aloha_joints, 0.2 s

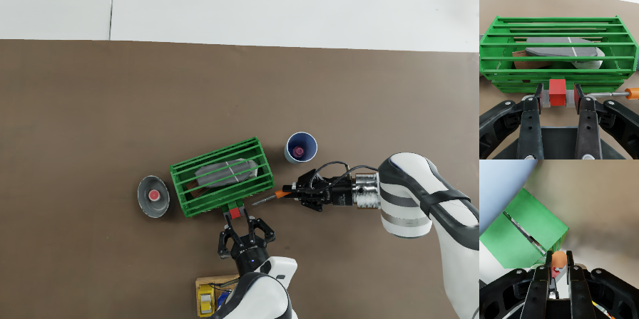R joints 7 18 -3 -130 82 112 -13, 495 -147 48, 0 92 -39, -68 -29 -68, 19. L joints -40 15 -27 -123 72 117 -130, 427 -13 87, 74 27 -62, 35 -94 0, 42. Camera 449 0 875, 16 -2 -99, 2 -100 2
[-0.693, 0.254, -0.467, -2.140, 1.252, 2.044, -2.260, 0.48, 0.126, 0.313, -0.060, -2.275, 1.431, 1.955, -0.232, 0.21]

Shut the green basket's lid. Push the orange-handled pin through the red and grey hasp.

[-0.690, 0.252, -0.468, -2.142, 1.245, 2.050, -2.255, 0.44, 0.126, 0.313, -0.060, -2.275, 1.431, 1.955, -0.232, 0.00]
